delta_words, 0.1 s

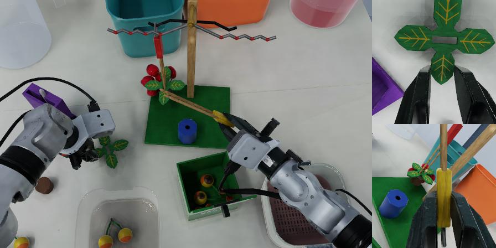R 71 527 277, -64 12 76, 56 -60 57, 12. L -197 647 261, 21 97 8, 43 -1 -90, 22. Camera 682, 0 89 45, 100 0 0

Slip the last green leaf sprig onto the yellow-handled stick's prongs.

R right 0 tipaway 0 close 12 L left 2 up 6 away 3 tipaway 1 close 6
